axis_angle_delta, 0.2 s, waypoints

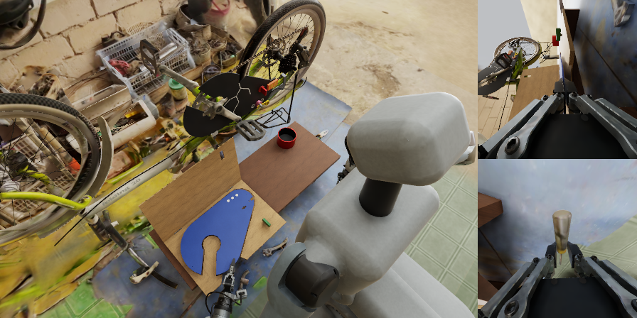R 160 -397 72, -12 35 -93, -92 -39 -2, 21. L 245 217 168, 59 -81 -4, -3 3 -100, 3. Camera -18 423 1436, 41 -36 -84, -67 -74 0

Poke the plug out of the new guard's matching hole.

right position: -0.6 -0.1 5.5; rotation: -0.49 -0.64 0.59 7.1; gripper: 0.0
left position: -0.8 -2.8 5.2; rotation: -0.72 -0.44 -0.54 1.8; gripper: 0.0
